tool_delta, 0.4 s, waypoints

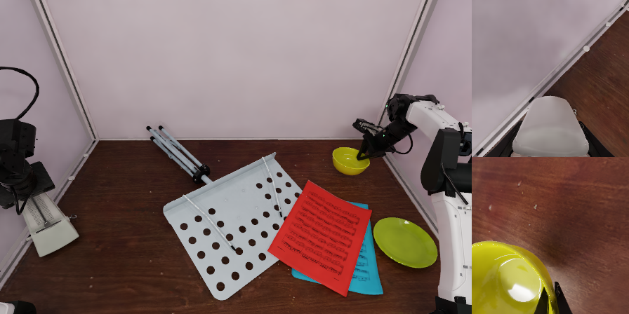R 416 580 705, -37 89 25, 90 29 32, 6. L -514 493 468, -46 77 44, 72 4 69, 57. Camera 661, 0 63 77, 100 0 0

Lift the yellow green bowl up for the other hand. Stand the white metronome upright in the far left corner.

R513490471499504497494 L530502487498509496494
